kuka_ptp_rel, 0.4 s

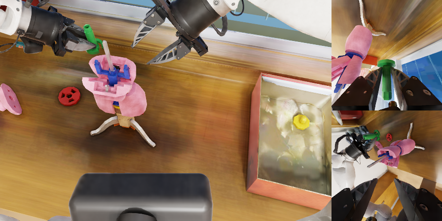R joints 28 -51 -18 -87 -131 37 -62, 389 26 391, -20 75 -63, -34 -65 -68, 45. L joints -36 -45 59 -75 92 -3 55, 523 175 269, 24 -70 -67, 94 34 -3, 19. Camera 0 -25 854, 49 2 -87, 2 -100 -1

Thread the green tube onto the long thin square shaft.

R: GRIP(46.0)
L: PTP_REL {A1 -14.80, A2 2.62, A3 2.60, A4 -8.40, A5 0.40, A6 -5.55, A7 5.03}
L: GRIP(0.0)
